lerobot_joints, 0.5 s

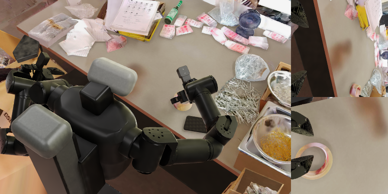R joints -66 -33 69 -90 -53 60 17, 542 -38 73, 27 46 -85, 86 -50 0, 44. L joints 32 8 60 -140 0 46 -78, 272 440 162, 75 -33 -58, -39 -92 1, 92. Camera -513 -576 1517, 52 37 -77, 58 -82 0
{"right_j1.pos": -65.9, "right_j2.pos": -32.6, "right_j3.pos": 68.8, "right_j4.pos": -90.3, "right_j5.pos": -52.5, "right_j6.pos": 60.0, "right_j7.pos": 16.5, "right_grip.pos": 48, "left_j1.pos": 31.9, "left_j2.pos": 8.4, "left_j3.pos": 59.7, "left_j4.pos": -140.2, "left_j5.pos": 0.3, "left_j6.pos": 45.7, "left_j7.pos": -77.5, "left_grip.pos": 100}

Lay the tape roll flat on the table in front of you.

{"right_j1.pos": -64.5, "right_j2.pos": -28.3, "right_j3.pos": 70.9, "right_j4.pos": -84.2, "right_j5.pos": -49.8, "right_j6.pos": 56.3, "right_j7.pos": 17.2, "right_grip.pos": 49, "left_j1.pos": 31.9, "left_j2.pos": 8.4, "left_j3.pos": 59.7, "left_j4.pos": -140.2, "left_j5.pos": 0.3, "left_j6.pos": 45.7, "left_j7.pos": -77.5, "left_grip.pos": 100}
